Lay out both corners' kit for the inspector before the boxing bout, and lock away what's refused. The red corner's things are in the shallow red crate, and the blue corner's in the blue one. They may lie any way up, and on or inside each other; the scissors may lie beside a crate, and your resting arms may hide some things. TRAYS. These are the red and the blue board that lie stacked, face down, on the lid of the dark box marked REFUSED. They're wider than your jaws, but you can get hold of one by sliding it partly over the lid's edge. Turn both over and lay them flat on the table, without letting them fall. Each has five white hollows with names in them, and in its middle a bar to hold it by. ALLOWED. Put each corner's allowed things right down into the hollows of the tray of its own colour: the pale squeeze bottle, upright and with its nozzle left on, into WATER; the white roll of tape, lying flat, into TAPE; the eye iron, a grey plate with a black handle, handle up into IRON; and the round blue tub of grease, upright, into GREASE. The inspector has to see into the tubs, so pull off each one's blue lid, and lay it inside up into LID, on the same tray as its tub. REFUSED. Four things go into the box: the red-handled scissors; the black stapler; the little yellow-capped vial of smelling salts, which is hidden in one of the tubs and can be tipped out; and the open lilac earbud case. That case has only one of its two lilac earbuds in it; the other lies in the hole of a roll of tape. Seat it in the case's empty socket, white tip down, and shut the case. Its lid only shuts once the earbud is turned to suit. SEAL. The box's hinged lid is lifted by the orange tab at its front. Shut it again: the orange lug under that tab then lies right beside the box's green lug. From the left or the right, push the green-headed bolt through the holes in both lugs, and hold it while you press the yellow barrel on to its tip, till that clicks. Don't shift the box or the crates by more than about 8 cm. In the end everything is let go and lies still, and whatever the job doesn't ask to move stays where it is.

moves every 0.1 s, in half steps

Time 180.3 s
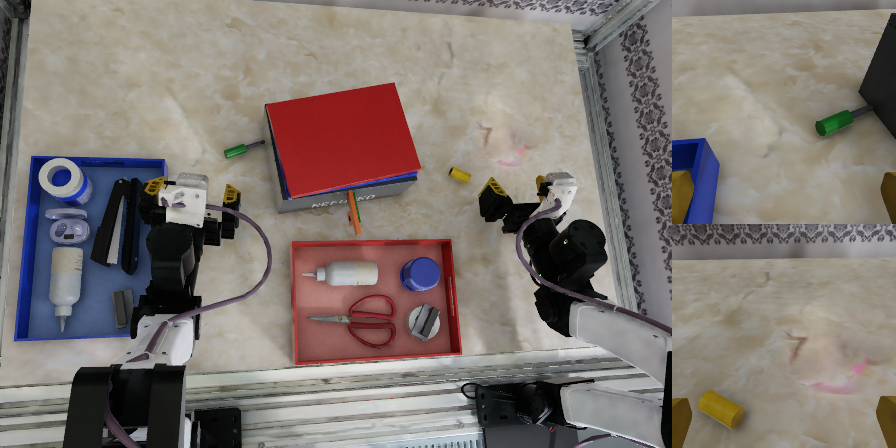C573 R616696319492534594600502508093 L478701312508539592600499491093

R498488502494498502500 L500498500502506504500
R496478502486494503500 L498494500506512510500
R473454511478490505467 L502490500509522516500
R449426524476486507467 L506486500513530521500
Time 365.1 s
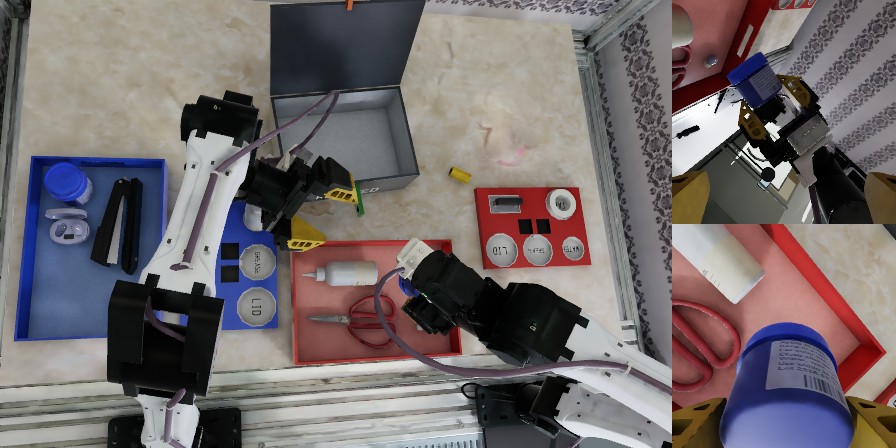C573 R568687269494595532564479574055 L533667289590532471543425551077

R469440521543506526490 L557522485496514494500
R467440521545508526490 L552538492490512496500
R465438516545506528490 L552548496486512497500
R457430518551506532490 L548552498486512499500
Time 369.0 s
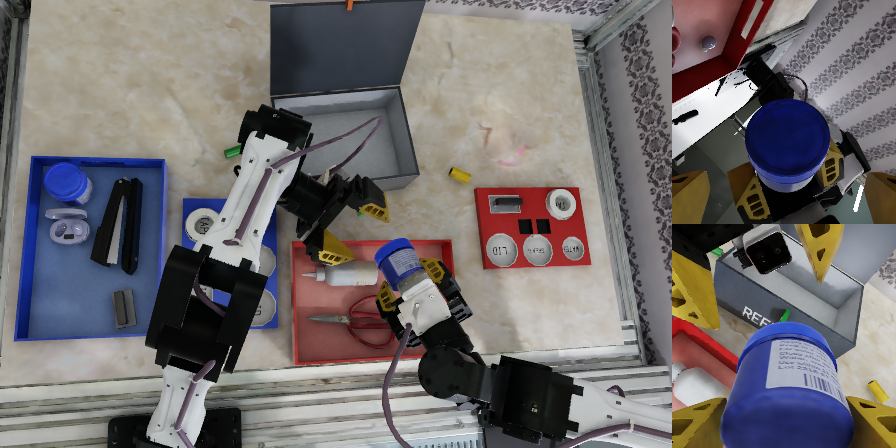C573 R555674273472548583577460549055 L544675285587527459547431554077

R500504500 L528510493500504496500
R500506500 L528510493
R500506500 L528512493
R500506500 L524510497498500498500
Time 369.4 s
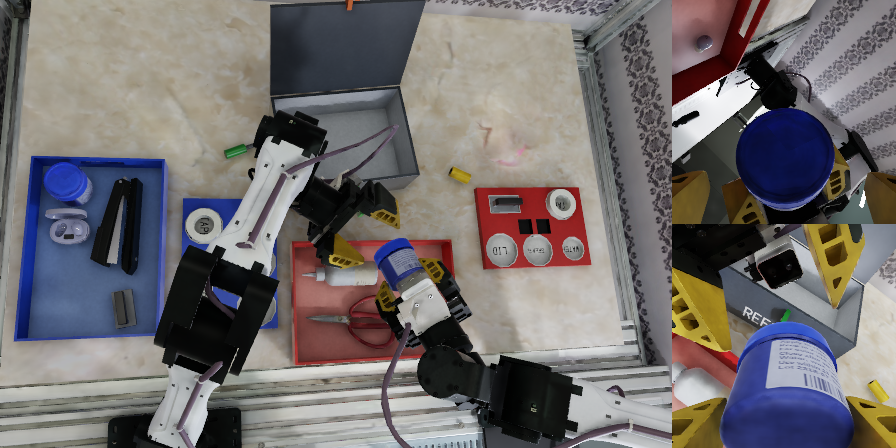C573 R555674273472548583577460549055 L549676284586527456548429552077

L522510495
L518508493
L512508495
L510506494
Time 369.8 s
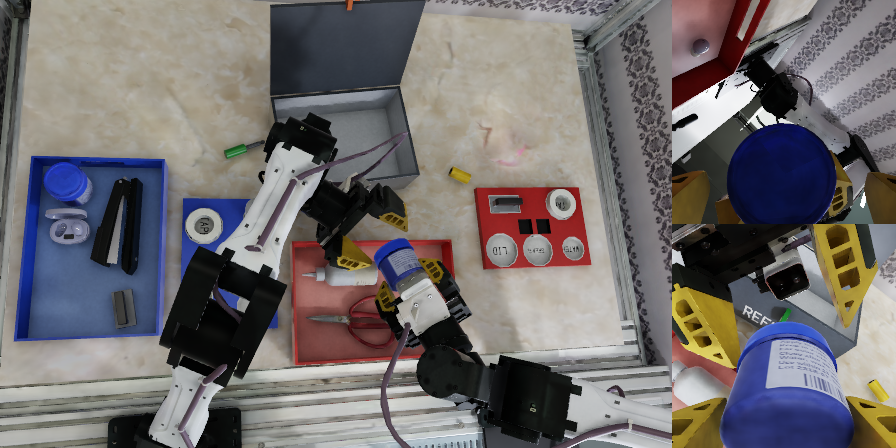C573 R555674273472548583577460549055 L552678283585526455549430552077

L510502492
L513500489
L513494489
L508486492502498494500
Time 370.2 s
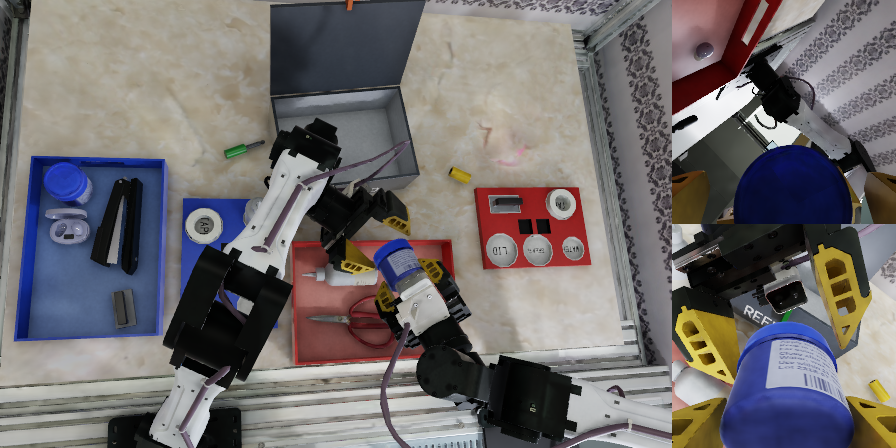C573 R555674273472548583577460549055 L554681282585526455550432554077

L502480496504498494500
L498476496504498494500
L498476496504498494500
L498476496504498494500
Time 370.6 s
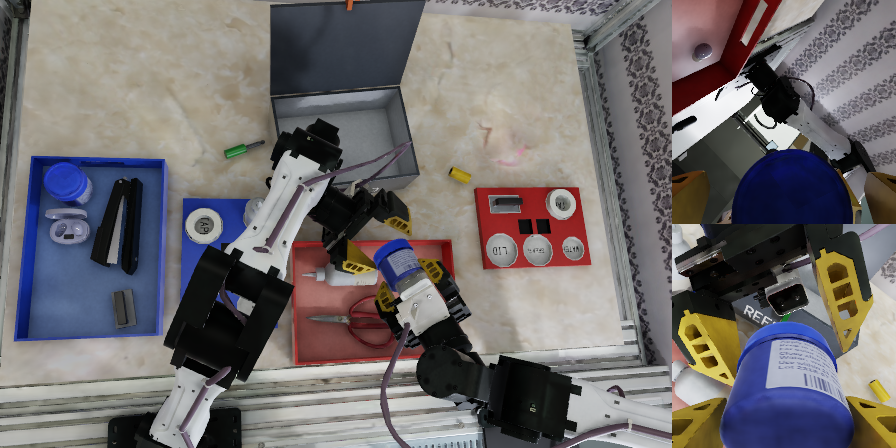C573 R555674273472548583577460550055 L554681282585526455549432554077

L498476496504498494500
L498478496504498496500
L498482496504498496500
L498490498
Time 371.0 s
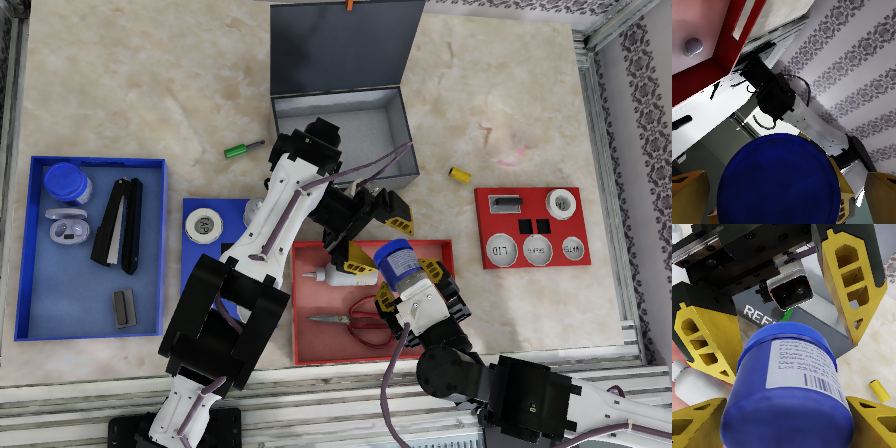C573 R555674273472548583577460550055 L554678282586525456548430553077

hold
L500506502
L500506502
L498504502
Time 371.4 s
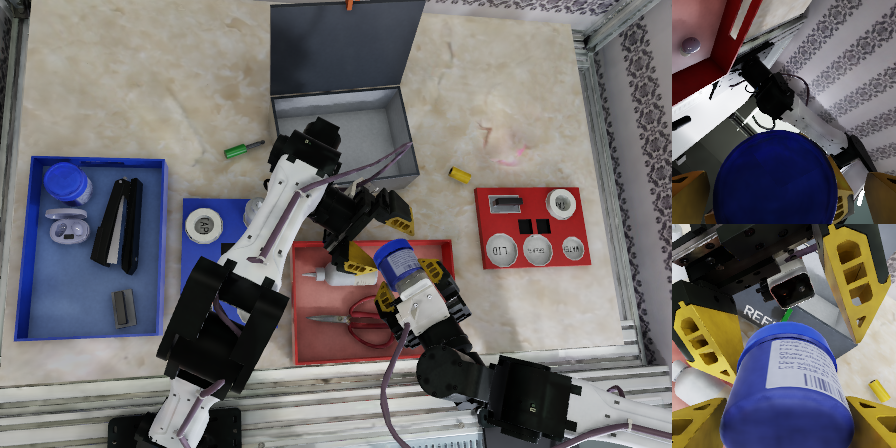C573 R555674273472548583577460550055 L554677282586525456547429553077

L498504500
L498504500
L498504500
L498504502
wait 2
L496506500
L494510500
L494508498
L494508498
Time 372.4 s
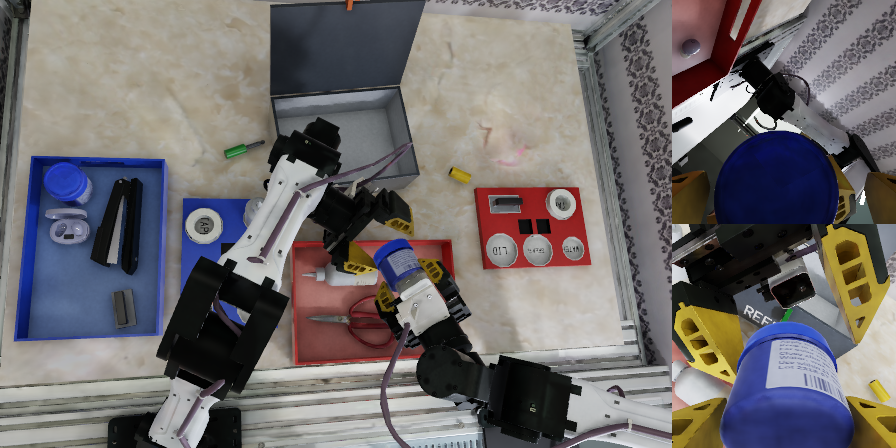C573 R555674273472548583577460550055 L554678282586525456547428551077

L494508498496500502460
L496508498496500504460
L496504498494498502460
R500502496 L496504498494498502460
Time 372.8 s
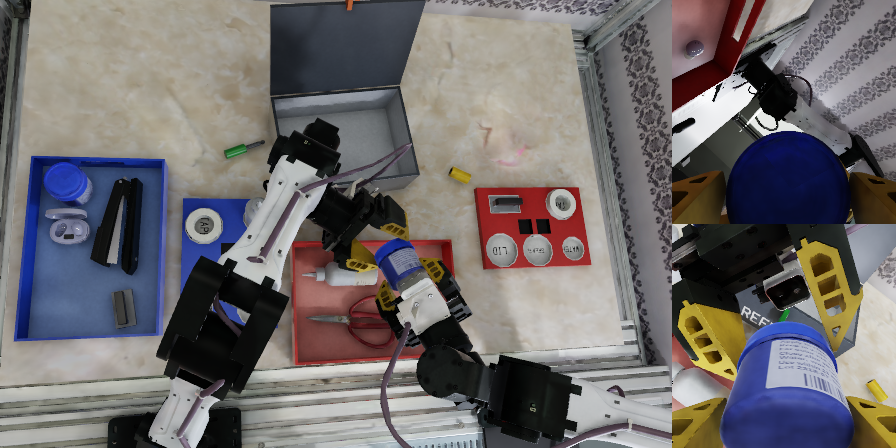C573 R555674273472548583577460549055 L554678281586525456547428551060

R500502498 L498504498496498502460
hold
hold
hold
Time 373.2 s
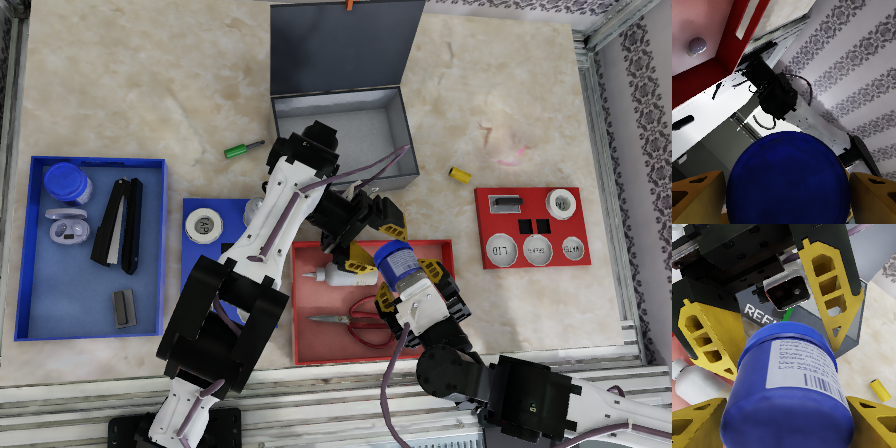C573 R555675273472549583577460550055 L554679281586525456548430553060

hold
hold
hold
R502498500502500502515
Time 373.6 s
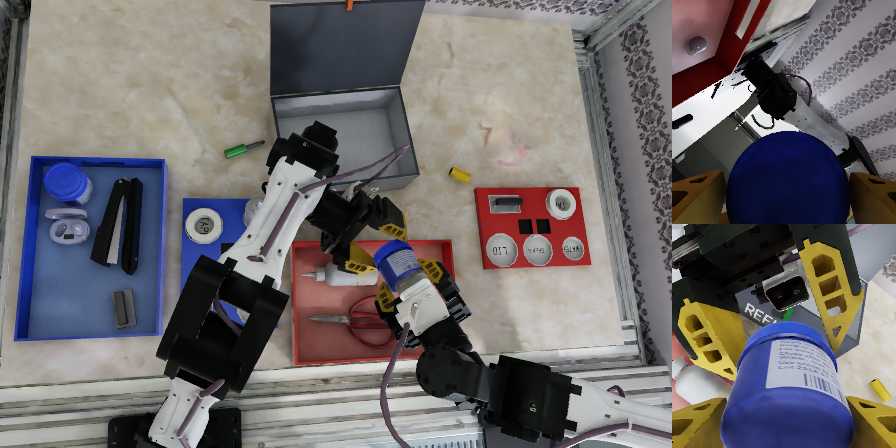C573 R555675273472549582577460550055 L554679281586525456548431554060

R500498500502500502515
R500498500502500502514
L500496502
L498496500
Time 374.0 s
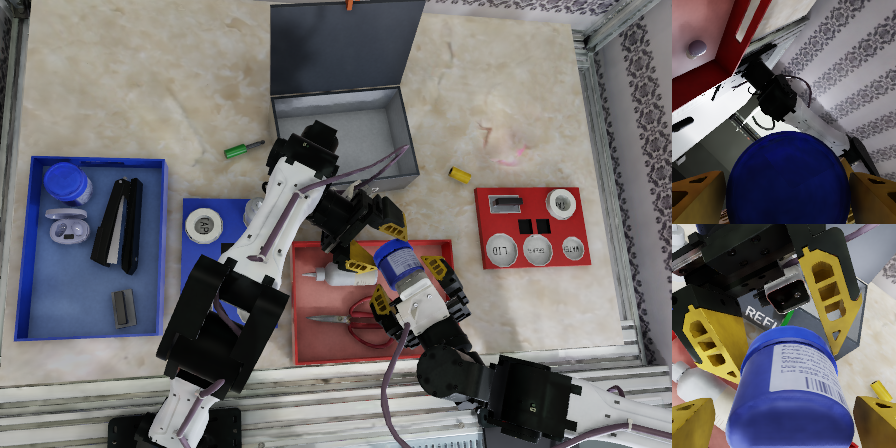C573 R554674273471548583577461550069 L554679281586525456547430553060

R504502500 L498496500
R504502500 L498494500
R506502500 L498494500
R509496488 L500494500
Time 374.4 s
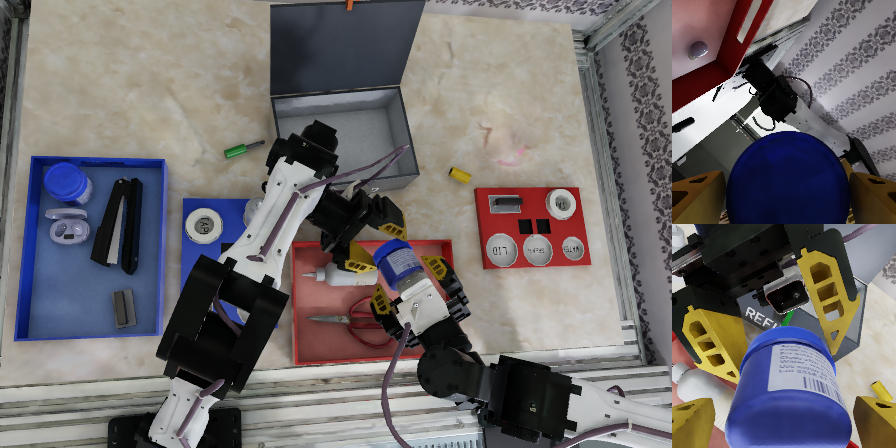C573 R555674273471548583578461550069 L554680281586525456547430553060

R511490478 L500494498
R518480459 L500494498
R524478447 L500494498
R526480455496504496500 L502490496508504496490
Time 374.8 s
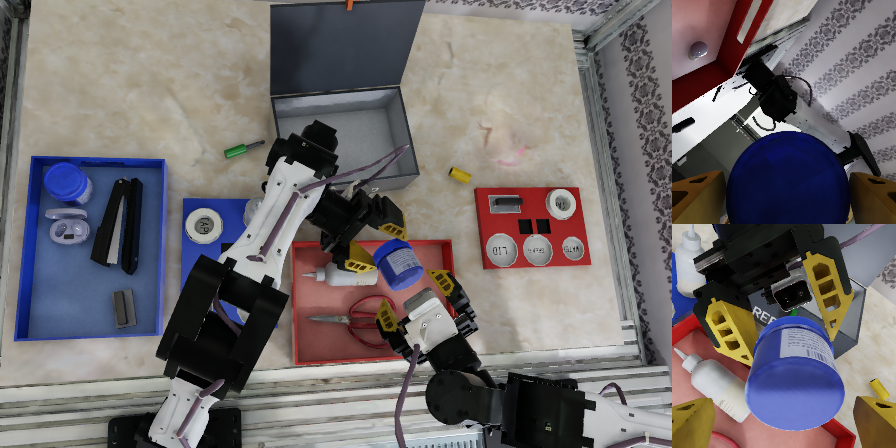C573 R555672268469547583577461551069 L554680281586525456547430553060

R523480469496506496500 L504488494516508495490
R521478489494502502500 L506484496528512493490
R516476499490494508500 L508480498539516490490
R520474505483480515509 L512480499546516490490
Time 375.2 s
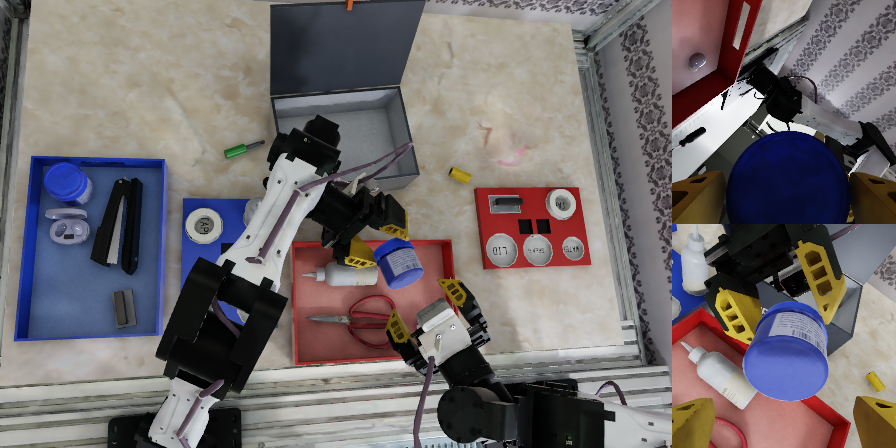C573 R559668265467547582577464552071 L554677282586528457547421540060

R522480509477468519509 L516480497549518488490
R530498511475458519505 L522484495551520488490
R524510507473450519500 L528484499555520486490
R520520505473442519500 L530486501555520486490
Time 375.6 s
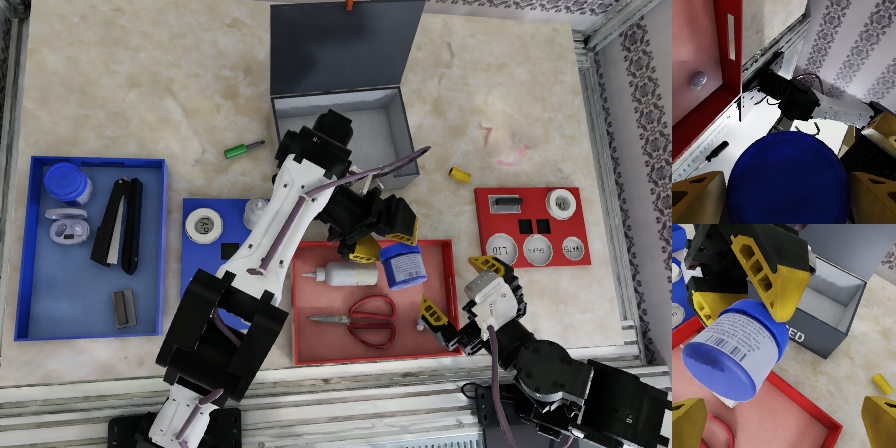C573 R569665271455550574576479561078 L556675281583534456545413518060

R516522503473436523500 L534486506557520487490
R516524501473430525500 L538486512561520485490
R514522497473426529500 L541486514563520483490
R508520490474420533500 L543488514563520483490
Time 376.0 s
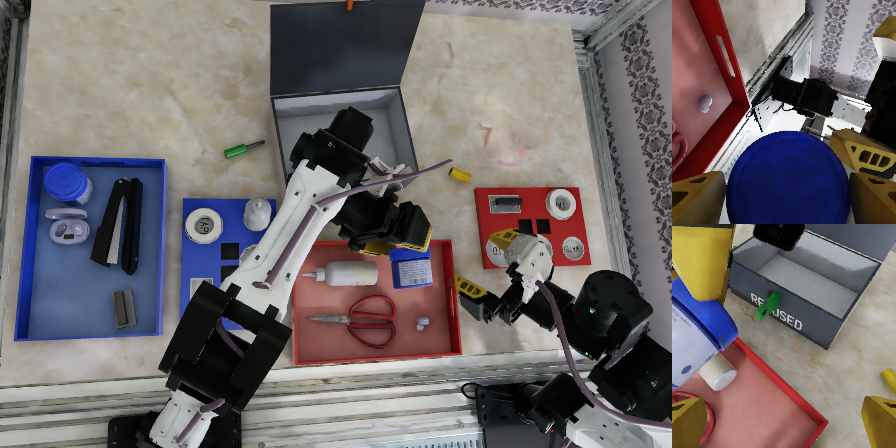C573 R582669279440553560568494573078 L560673281581541457542409493060

R505522484474418537500 L545488518565520481490
R499528480472418539500 L547486518565520481490
R499516478472420543500 L547486520565518481490
R495492480478426547500 L549486520567518479490
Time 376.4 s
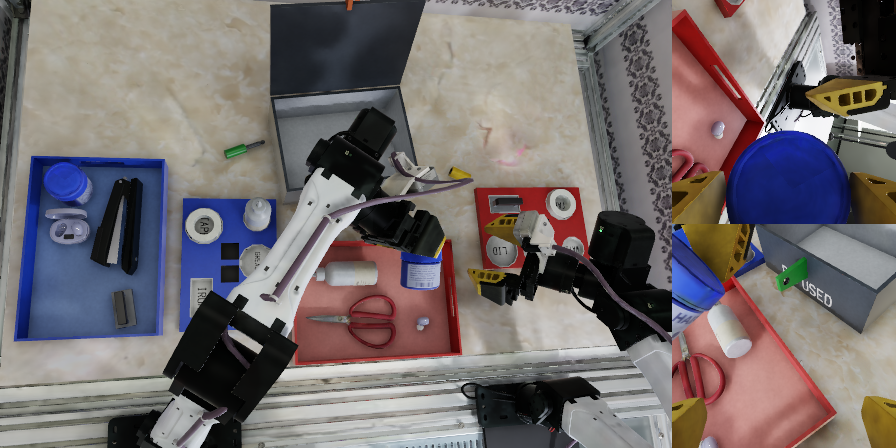C573 R588680283422555531546516587078 L564673281579546460535412468060

R495478484484432551500 L549484522567518479490
R487476475482440551500 L549486522567520479490
R481478471476446553500 L549490522567520479490
R474470465476460547500 L549492522567520479490
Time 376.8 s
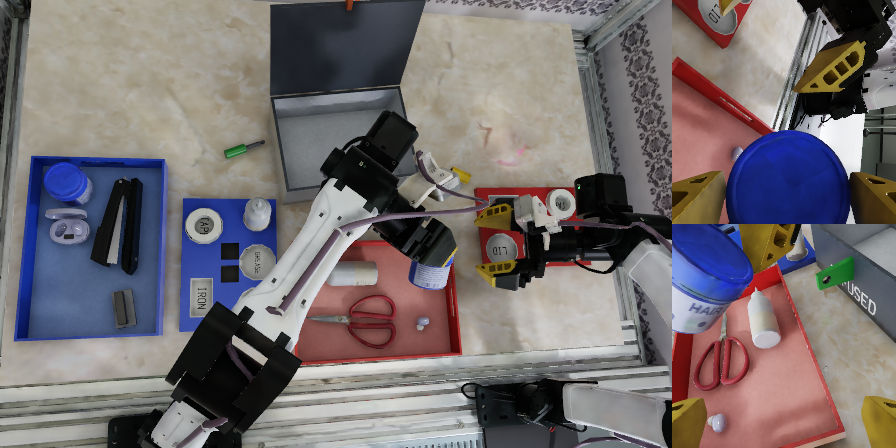C573 R589683285411545502516528595078 L569672282578551465526421444060

R473460467478472541500 L549490522567518477490
R477454471482486533500 L541488522555514480490
R483452483483496529500 L537492520551512482490
R486460489481502525500 L533500518549512484490
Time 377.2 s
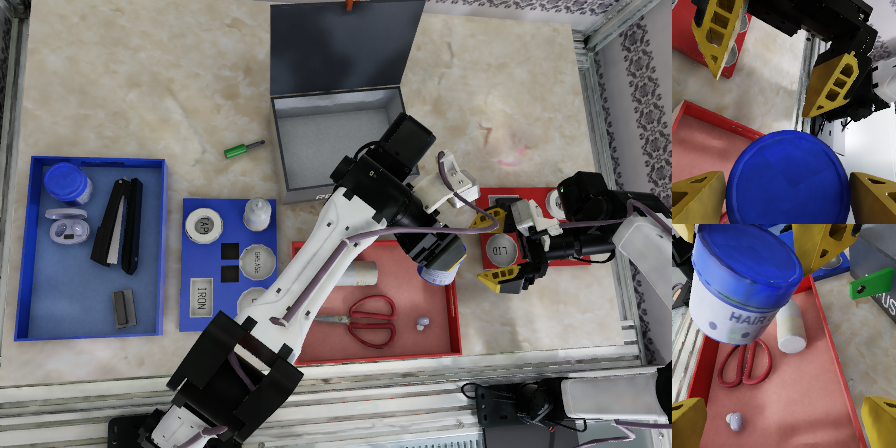C573 R588682282408539492504529596078 L572671283579553470518432429060

R486464495481504521500 L533504516547512484490
R488468499479506521500 L533506514549514484490
R488468501479506519500 L535504514553514482490
R488472499479506517500 L531500513547512484490
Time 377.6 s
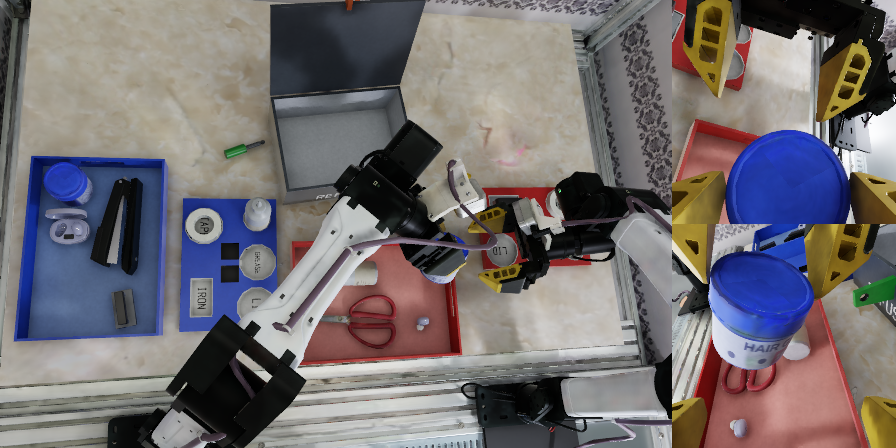C573 R587681282407535491502531595078 L575673283579555474510446417060

R490474496483506513500 L529496515541510484490
R494480494486504509500 L527494517539508484490
R496486494490502506500 L523494515531504487490
R498492496494500504500 L521496513525504489490
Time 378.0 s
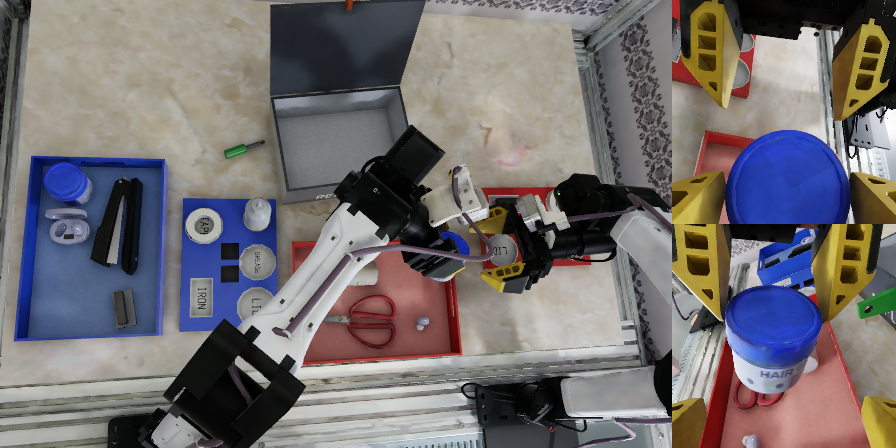C573 R586678282405530491502536593078 L575673283580555476506454412060

L523492513521502489490
L521492513519502489490
L522492511516502491490
L520492511516502491490
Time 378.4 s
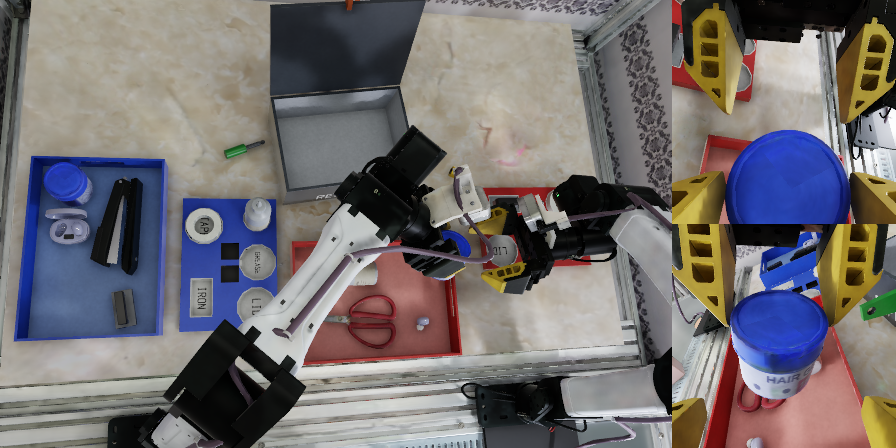C573 R586677281405528491502538593078 L576673283580555477504456410060

L520492511514500491490
L516492511512500493490
L512492511508500494490
L508492510506500496490
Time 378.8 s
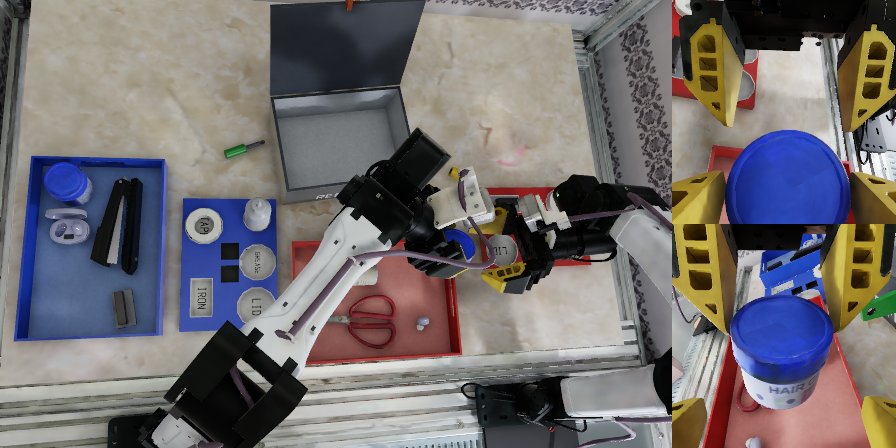C573 R586677281405528491502537593078 L578673284581554479503460408060

L504494506
L502494504
L502496504
L502496502
L502496502
L502496502
L502496502
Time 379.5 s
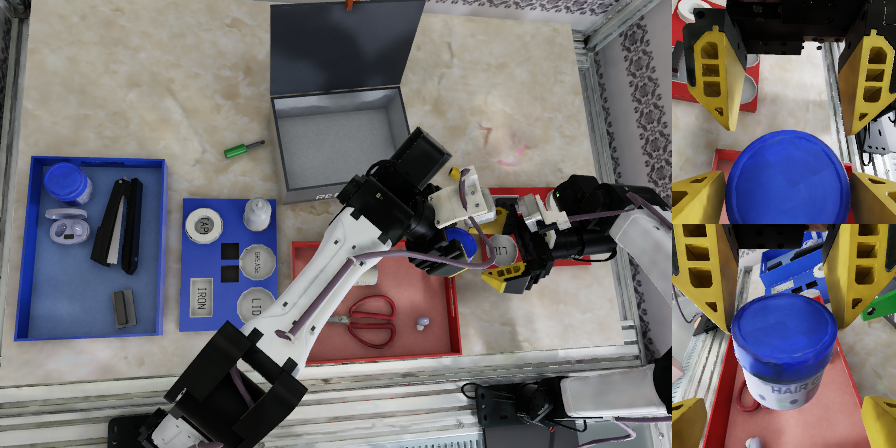C573 R586678281405528491502537593078 L578673284582554480503462408060

L502496502
hold
hold
L498506498
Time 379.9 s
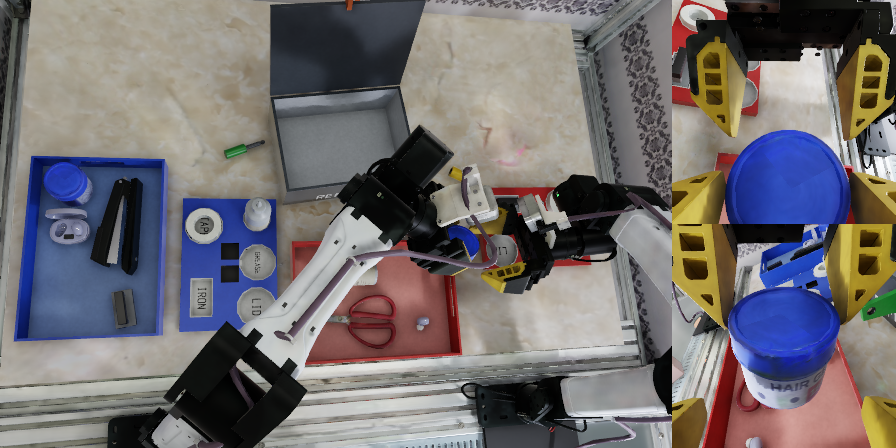C573 R586678281405529490502537593078 L579672285582553480502463407060

L498506498
L498506498
R482502501 L498506498
R468502501500502500500 L498506498
R470502501 L498506498
R474498499 L498506498
